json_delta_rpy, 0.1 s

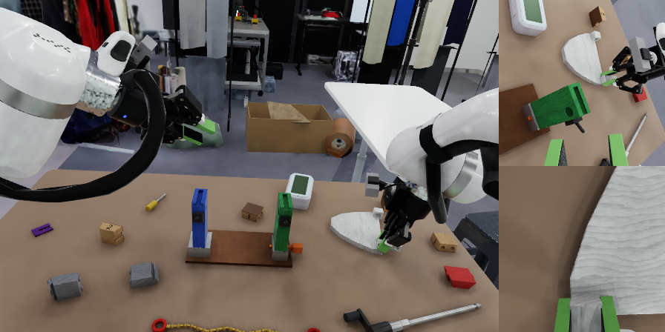R 536 -349 30, 7 25 -97, 97 -24 1, 22. L 476 83 327, 37 -77 -52, -28 -63 72, 33. Camera -115 16 593, 87 -3 -49, -1 -100 6

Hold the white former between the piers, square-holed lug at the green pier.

{"right": {"position": {"x": 0.0, "y": -0.1, "z": 9.6}, "grip": 0.00}}
